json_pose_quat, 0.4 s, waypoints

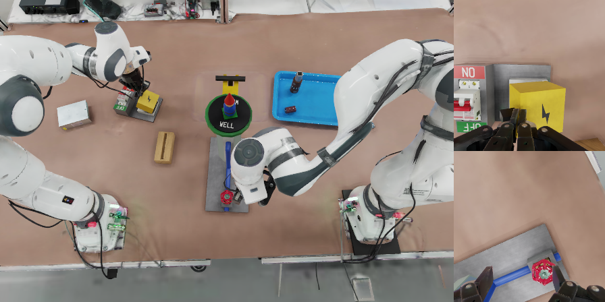R 38 -38 173, 1 0 -100, -89 45 -1, 72. L 476 376 123, -1 1 -100, -26 -96 -1, 0. Camera -194 11 1120, 37 1 -93, -3 -100 -2
{"right": {"position": [0.038, -0.038, 0.173], "rotation": [0.006, -0.523, 0.853, -0.001], "gripper": 0.072}, "left": {"position": [0.476, 0.376, 0.123], "rotation": [0.006, -0.991, 0.133, 0.007], "gripper": 0.000}}

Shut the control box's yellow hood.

{"left": {"position": [0.476, 0.395, 0.105], "rotation": [0.002, -0.990, 0.144, 0.001]}}
